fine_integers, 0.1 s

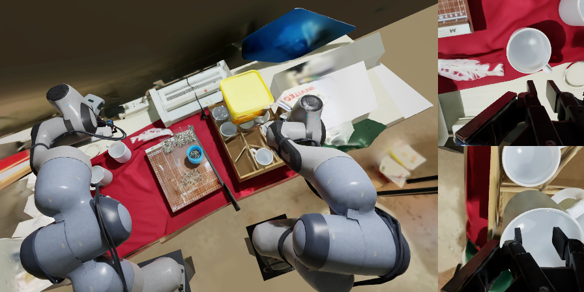R 358 -419 168, 1 1 -100, 98 19 1, 42. L 610 318 203, 0 0 -100, -6 100 0, 20. Camera 61 -20 1200, 33 -11 -94, -31 -95 0
35798,-41862,16796,19955,24246,137,4178,60980,31802,20329,-936,31394,60,1978

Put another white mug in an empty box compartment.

36480,-42388,17627,19947,24239,-54,8152,61080,32013,20061,-980,31417,51,1995
